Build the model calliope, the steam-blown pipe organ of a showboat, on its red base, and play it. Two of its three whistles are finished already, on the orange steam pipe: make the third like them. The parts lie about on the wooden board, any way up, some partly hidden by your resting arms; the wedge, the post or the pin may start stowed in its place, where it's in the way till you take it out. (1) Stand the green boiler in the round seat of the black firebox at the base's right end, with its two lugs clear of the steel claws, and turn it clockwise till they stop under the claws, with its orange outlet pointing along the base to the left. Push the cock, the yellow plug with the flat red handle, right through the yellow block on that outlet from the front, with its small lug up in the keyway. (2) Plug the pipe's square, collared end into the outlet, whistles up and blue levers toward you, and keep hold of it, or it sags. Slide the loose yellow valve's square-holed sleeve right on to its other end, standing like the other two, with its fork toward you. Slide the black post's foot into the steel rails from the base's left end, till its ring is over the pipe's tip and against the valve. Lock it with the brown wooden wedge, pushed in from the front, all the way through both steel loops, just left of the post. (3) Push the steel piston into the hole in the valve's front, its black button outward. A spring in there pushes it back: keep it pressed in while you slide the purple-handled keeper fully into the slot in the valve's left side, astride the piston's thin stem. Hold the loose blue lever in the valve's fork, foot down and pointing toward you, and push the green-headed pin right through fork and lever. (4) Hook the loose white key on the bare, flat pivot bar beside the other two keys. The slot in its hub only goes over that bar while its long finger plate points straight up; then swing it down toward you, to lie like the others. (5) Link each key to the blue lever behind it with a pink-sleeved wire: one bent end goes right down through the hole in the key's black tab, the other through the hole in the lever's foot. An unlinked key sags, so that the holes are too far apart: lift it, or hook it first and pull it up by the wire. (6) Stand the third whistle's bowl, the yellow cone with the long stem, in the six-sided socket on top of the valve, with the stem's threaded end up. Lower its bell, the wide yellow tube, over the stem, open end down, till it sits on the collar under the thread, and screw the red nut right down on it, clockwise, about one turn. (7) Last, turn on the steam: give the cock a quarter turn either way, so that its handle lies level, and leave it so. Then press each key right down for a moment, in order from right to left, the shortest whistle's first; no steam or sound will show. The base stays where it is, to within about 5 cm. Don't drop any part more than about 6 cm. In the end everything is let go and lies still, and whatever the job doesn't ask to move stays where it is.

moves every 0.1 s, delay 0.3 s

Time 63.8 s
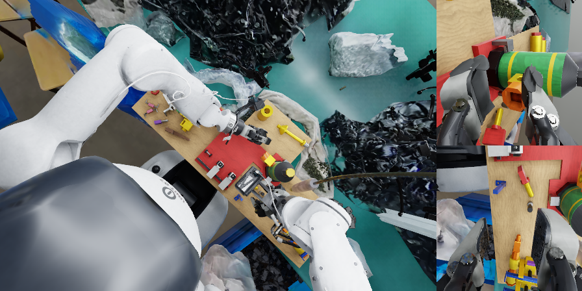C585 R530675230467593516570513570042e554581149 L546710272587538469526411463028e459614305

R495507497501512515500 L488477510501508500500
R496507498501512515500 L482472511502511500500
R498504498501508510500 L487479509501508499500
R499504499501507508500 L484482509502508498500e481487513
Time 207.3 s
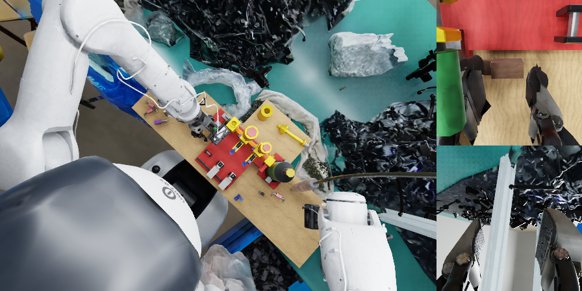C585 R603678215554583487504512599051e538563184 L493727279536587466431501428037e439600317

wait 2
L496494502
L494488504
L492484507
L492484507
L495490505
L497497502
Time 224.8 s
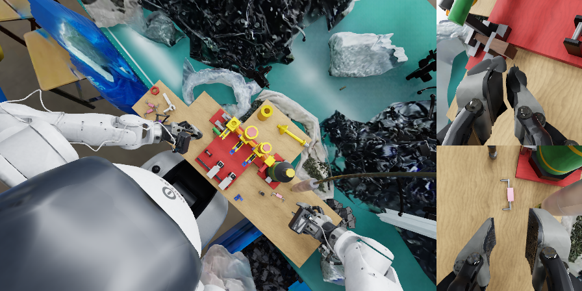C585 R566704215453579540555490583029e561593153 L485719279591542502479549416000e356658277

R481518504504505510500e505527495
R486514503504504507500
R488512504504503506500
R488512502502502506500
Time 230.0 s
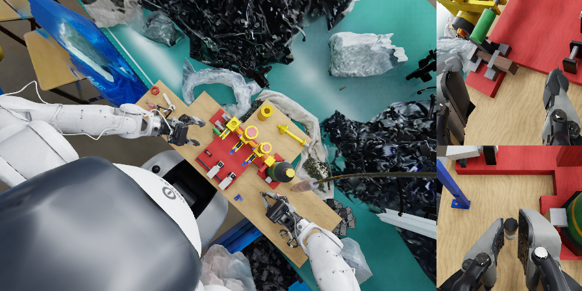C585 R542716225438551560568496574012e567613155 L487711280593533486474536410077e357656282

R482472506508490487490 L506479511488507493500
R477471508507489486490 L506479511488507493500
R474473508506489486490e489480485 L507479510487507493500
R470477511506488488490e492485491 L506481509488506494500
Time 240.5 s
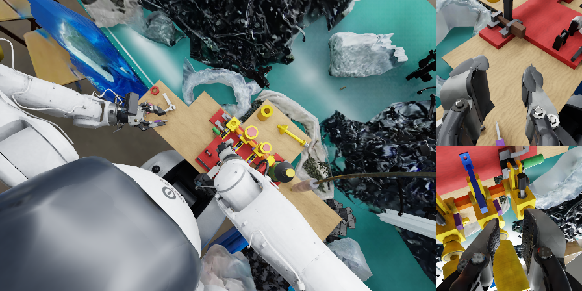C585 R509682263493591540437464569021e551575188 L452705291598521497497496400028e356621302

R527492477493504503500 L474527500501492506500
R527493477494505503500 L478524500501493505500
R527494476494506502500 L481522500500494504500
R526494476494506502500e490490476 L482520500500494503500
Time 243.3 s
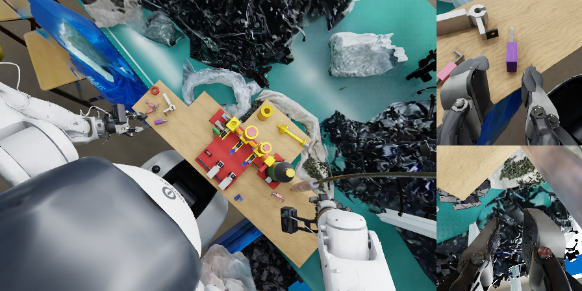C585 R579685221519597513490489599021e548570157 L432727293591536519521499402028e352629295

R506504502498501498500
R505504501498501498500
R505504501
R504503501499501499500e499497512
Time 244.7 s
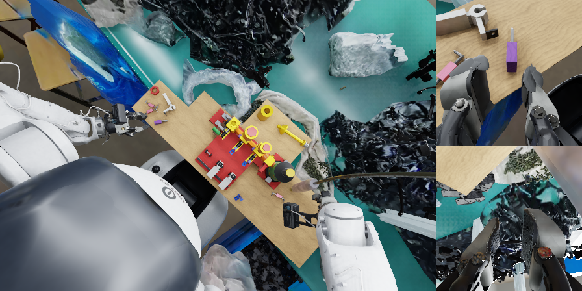C585 R583688222523597509492493599021e549570165 L432727293591536519521499402028e352630295

L509503501
L509502502
L507502502
L507502502
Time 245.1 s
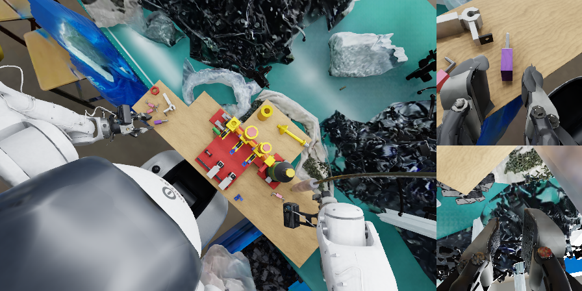C585 R583688222523597509492493599021e549570165 L436729292592535518520499402028e352633294

L507502501
L506501501
L503500501
hold
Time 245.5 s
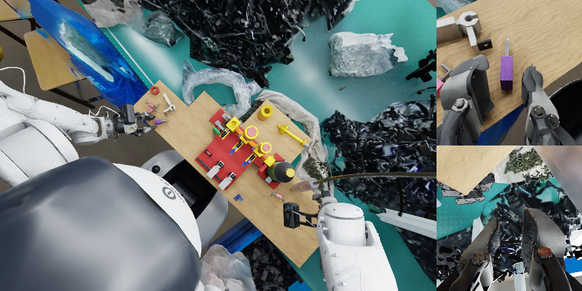C585 R583688222524597509492493599021e549570165 L439730293592535518520499402028e352635293

hold
hold
L501500500500500500471
L501500500500500500471
L500500500500500500483
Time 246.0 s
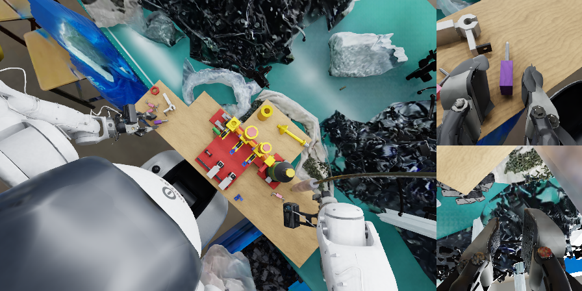C585 R583688222524597509492493599021e549570165 L440730293592535518520499402028e352635293

L500500500500500500488
L500500500500500500488
L500500500500500500488
hold
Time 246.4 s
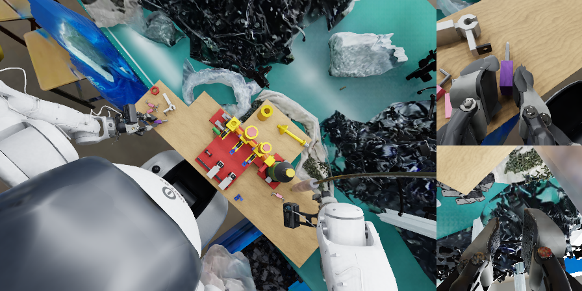C585 R583688222524597509492493599021e549570165 L440731293592535518520499402012e352635293

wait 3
R493499496500500501480 L500493500
R486499492501499501480 L500486500
R474500489502499503490 L500482499
R467501487502499505500 L500483498
R475500491501499504500 L500489498
R474502498500501504500 L501491499500502500490
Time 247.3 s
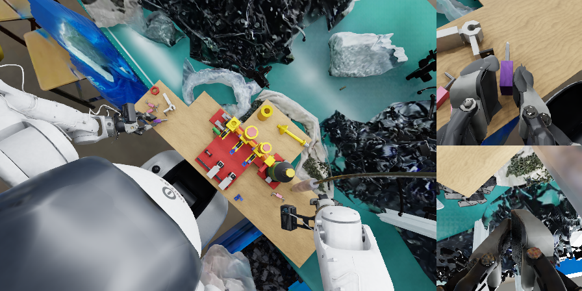C585 R579688220522597510492492599000e548569162 L440727294592535519520500402012e352632294

R467505503500504506500 L501490500501503501490
R460507504500504507500 L501489500501504502490
R475505502499501504500 L501493499
R476506508500503505500 L502489500501504501490
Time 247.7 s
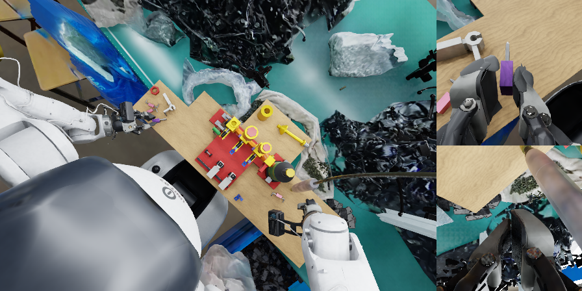C585 R569689217517598511495490599000e546568159 L440723293592535517518500402012e353628297

R471508513500506507500 L504483500501506502490
R465509516500507508500 L505479501502507503490
R477506510500504505500 L504485500501505502490
R477506511500504505500e507507511 L508482501501506502490
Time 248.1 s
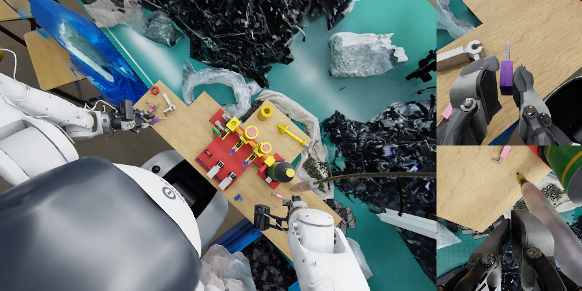C585 R557691220509599510502490599000e547569161 L440718293592537513513502401012e355622301

R471507516500507507500 L511476502501509503490
R466507520501507508500 L515470503502511502490
R479505513501504504500 L510480502501507501490
R479504512501504504500 L513482503500507501490
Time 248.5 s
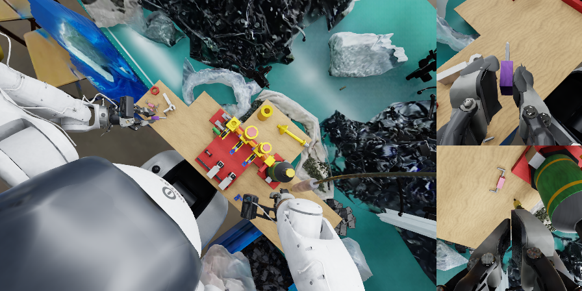C585 R547694225502600509513490599000e549571168 L443711294591541505504503400012e360612305

R472504516502507506500 L518479503500509502490
R467504519502508508500e508511515 L523473506501511502490
R477503511501504505500e507509508 L515482503501507501490
R477502513502503504500 L518485504500507500490
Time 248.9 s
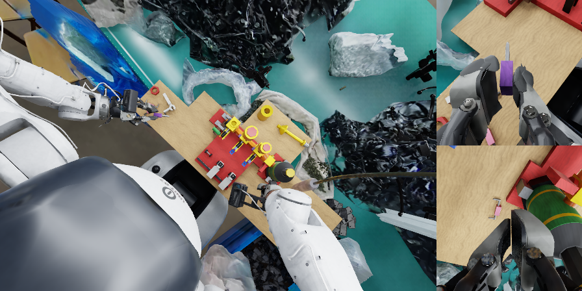C585 R537696231495599512523490597000e551573174 L448703295590543494491504400012e365601309

R471501516503505505500 L523485503498509500490
R465501517503506507500 L529481507500511499490
R476501510502503505500 L519487505500507500490
R477500512503502503500 L521490504499507499490
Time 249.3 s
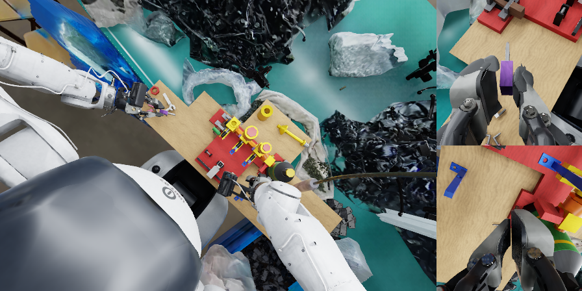C585 R527697238489598515532489594000e553575179 L455696296588545482479502402012e369594309

R472499517505503503500 L527493502497509499490
R466498519506503503500e504511515 L533491505497510497490
R477499511503502502500e505510509 L522493504499506497490
R479500515505501501500 L520495503498503497490
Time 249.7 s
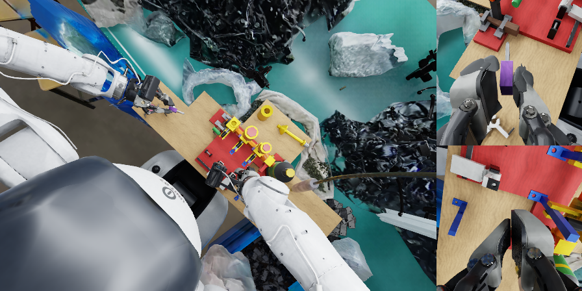C585 R517697244484596521540486591000e553577184 L464691297584544470467500406012e367597309

R488500513505501500500 L515500500498504499490
R483501516505500499500 L525495505497504495490
R479501524508502497500 L532496503497508495490
R483501516506501498500 L525496501498506496490
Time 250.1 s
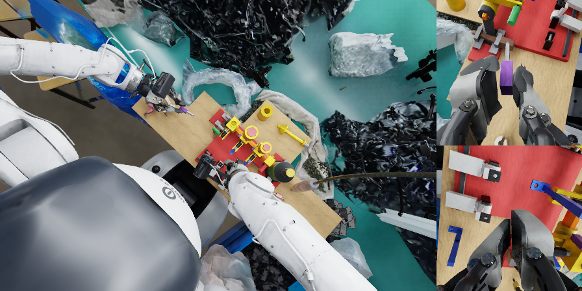C585 R509697251484594529543480588000e554580190 L472691296581543459456497410011e360618305

R489504517506501497500 L526500501498506496490
R492506525509503495500 L529507497496509496490e534533510
R490507526510503494500 L533507497496509495490e540530514
R493505514505501497500 L520503500499506498490
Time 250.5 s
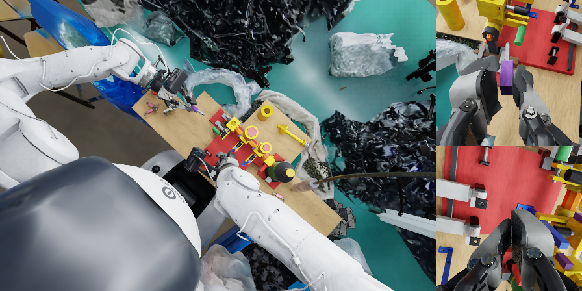C585 R504697258489592538545470584000e552583198 L481690297578538451448496414011e362643300

R495504510504501498500e498510512 L516504499499505498490
R498503514505502497500 L515507498499505498490
R496505512504501497500 L515509497499505498490
R497504511504501498500 L512506498499504499490
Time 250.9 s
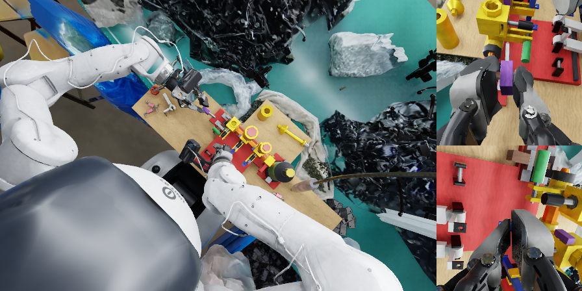C585 R502699267497588548547459578000e549586207 L491693296574532441439495421011e373653303

R497503508503501498500 L509505498499503499490
R498502506502501498500 L507505498500503499490
R498501506502500499500 L506505498e511495509
R499501506502500499500 L506504499500502500490
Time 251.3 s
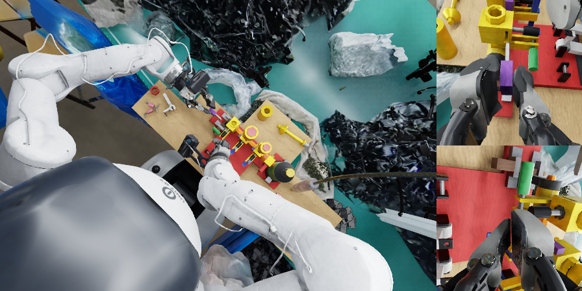C585 R502701271502585553547452574000e547589211 L496695296572529437435496424011e380653308

R499501505502501499500 L505504499500502500490
R499502505502501499500 L505504498500502499490
R499502504 L504503498e509492508
R499501502 L502502499e506491508
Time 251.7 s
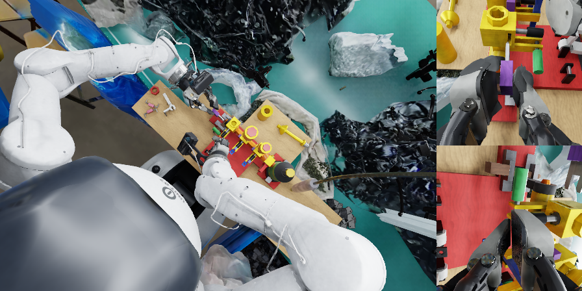C585 R502702273504583556547449572000e546590214 L498697295570529434432496426011e384651311

L500502500
hold
hold
hold
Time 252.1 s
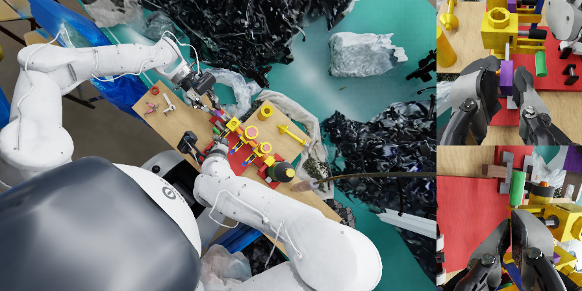C585 R502702274505582556547448571000e545591215 L500697295569528433431497427011e387650313

R502500503503500498500
R504501505504500497500
R503502502
R504501503
R504500504
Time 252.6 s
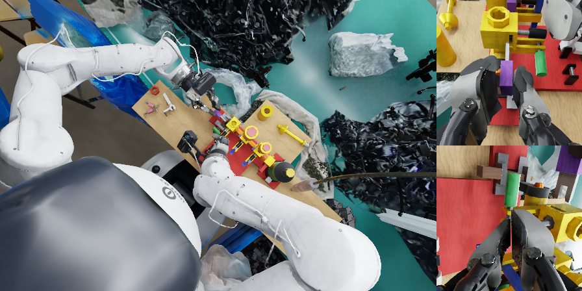C585 R502702276506581559547445570000e545591216 L500698295569528433431497427011e387650313

R505499505
R505499504
R506499505
R506499506
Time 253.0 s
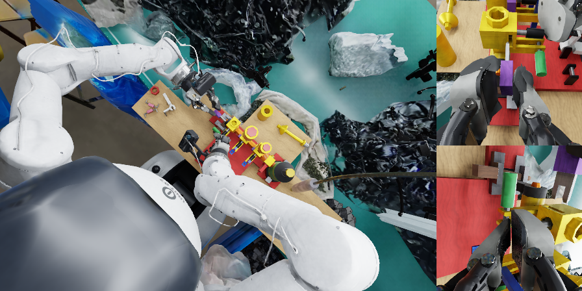C585 R503703277507580559546445570000e545592216 L500698295569528433431497427011e387650313

R505499505
R506499505
R506498506
R504498504
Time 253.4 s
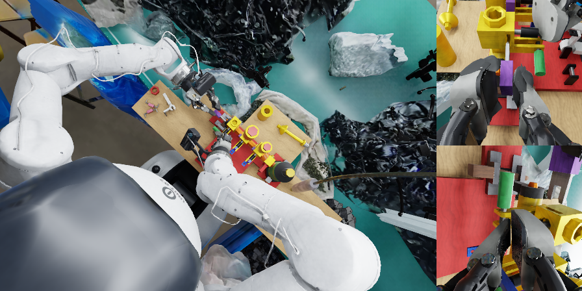C585 R504703278507580559546445570000e545591216 L500698295569528433431497427011e387650313

R502498503
R502499501
R502499501
R501499501
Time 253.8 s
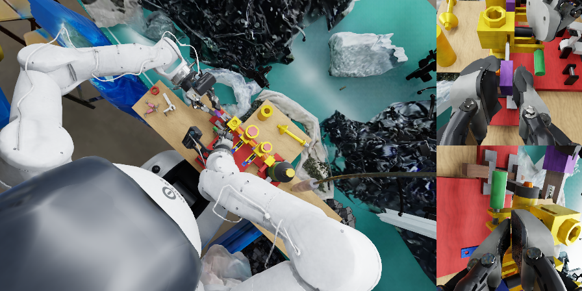C585 R506703279507580559546445570000e545591216 L500698295569528433431497427011e387650313

R501499501
R501499501
R501499501
R501499501
R501499501
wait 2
L501500499499501500490
L503501498
L504501498498501500490
L504501497497501501490e509492508
L503500498e507488509
L501501499
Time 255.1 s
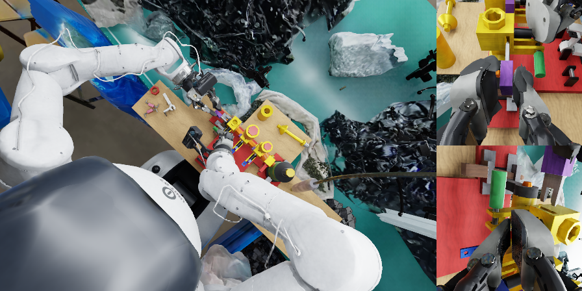C585 R506702279507580559546445570000e545591216 L501698294569527433431496428011e388650313

L501501499
L501500499
L502500498e504490506
L502499498e504488507
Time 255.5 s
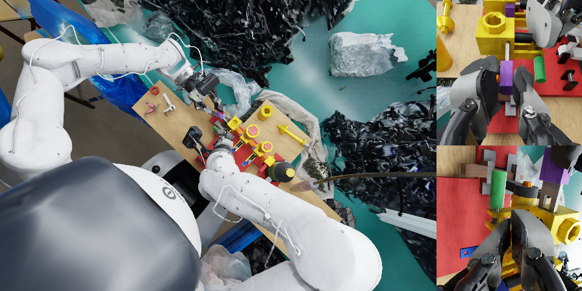C585 R506702279507580559546445570000e545591216 L502698293568526431430494429011e391648315

L501500498
L503500497
L502500497
L501500498
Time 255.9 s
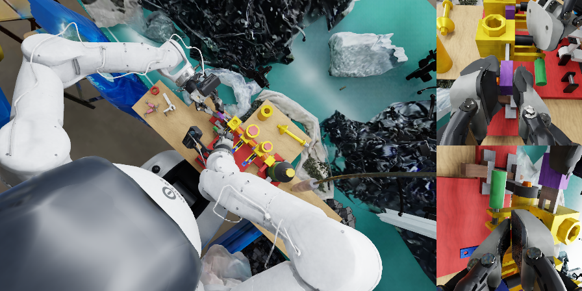C585 R506702279507580559546445570000e545591216 L503698293568526431430494429011e392646316

hold
hold
L501500498
L503500496
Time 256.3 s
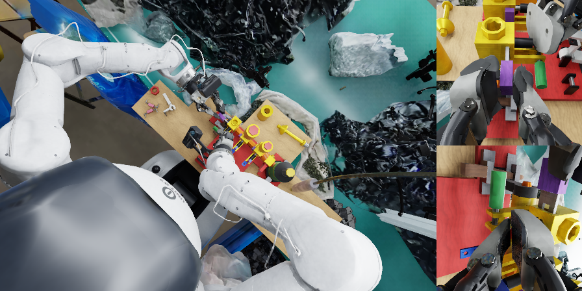C585 R506702279507580559546445569000e545591216 L503698292568526431430494429011e392646317

L504500495
L505500495
L505500495e506492505
L505500495e506491506
L504500496501500501490
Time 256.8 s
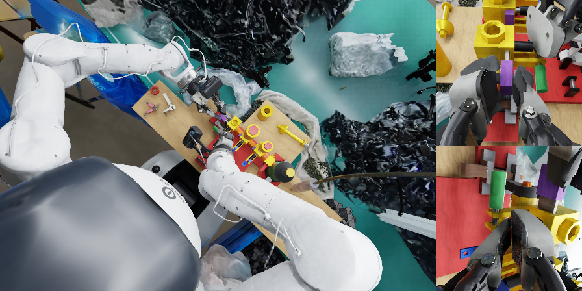C585 R506702279507580559546445569000e545591216 L505698291568526432430494428011e393646317

L504500496
L503500497
hold
hold
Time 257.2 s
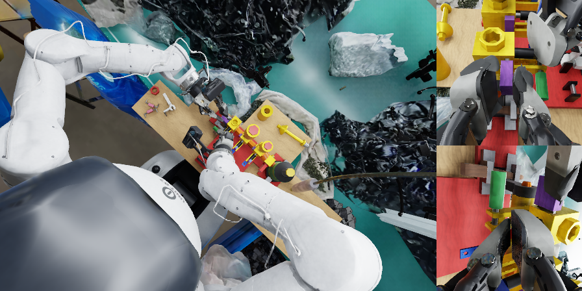C585 R506702279507580559546445569000e545591216 L506698289568527432431493428011e395644318

hold
L500501500500500500514
L500501500500500500508
L500500500500500500506
hold
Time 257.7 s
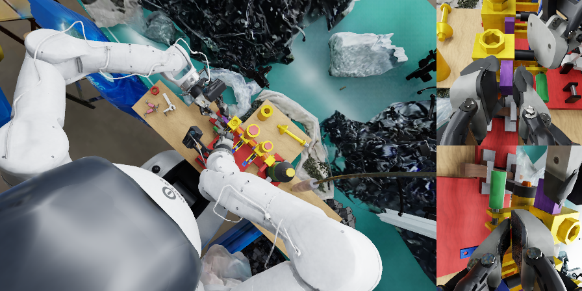C585 R506702279507580559546445569000e545591216 L507698289568527432431494428012e395644318

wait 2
R498500498500500500526 L494498506500500500505
R496500496500500500526 L489496511500500500505
R496500496500500500520 L487495514
R498499498501501500509 L487494514
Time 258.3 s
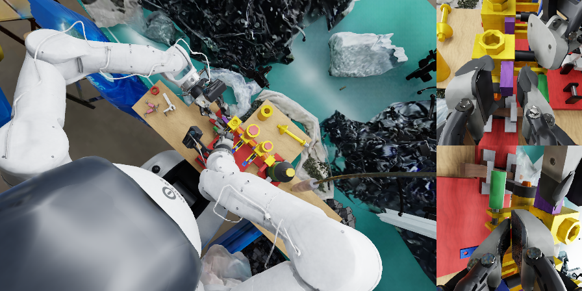C585 R506702279507580559546445570003e545591216 L507698289568527432431494428020e395644318

R497494498501501500505 L485499510
R496490497 L484504505e493490502
R497486498 L482514492499501498500e494495500
R498485498 L481523483
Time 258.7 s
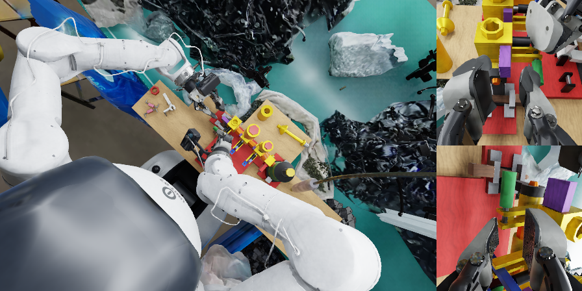C585 R504702277507580559546445570024e545591216 L501696293568527432431494428024e391642318

R498487497 L482525481499501499500
R498490496497499501500 L492517483
R499492495494498503500 L502511485499500499500
R501487491492497504500 L504505489
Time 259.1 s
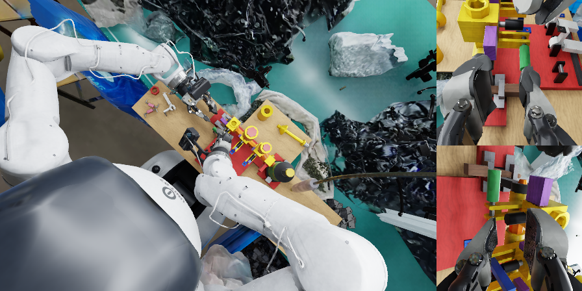C585 R504697277507580560546444569025e545588213 L495702290568525431430496429024e389641318

R503481487490498505500 L500502495
R504480478489499505500
R505481471489499505500 Le504495503
R505483467489499505500e513492464 Le504494504
